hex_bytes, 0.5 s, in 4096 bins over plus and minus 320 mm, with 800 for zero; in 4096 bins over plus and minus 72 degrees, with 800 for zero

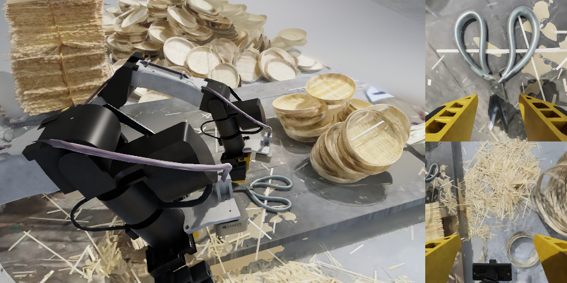R -20 435 340, 45 88 13, 23 3 -97, 94. L 87 676 826, 31 95 -7, -23 1 -97, 54. Camera 738, 0 57 82, 100 0 0

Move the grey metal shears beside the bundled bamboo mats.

8008008008008008000007BC7FC8D27FD7FB8016E6
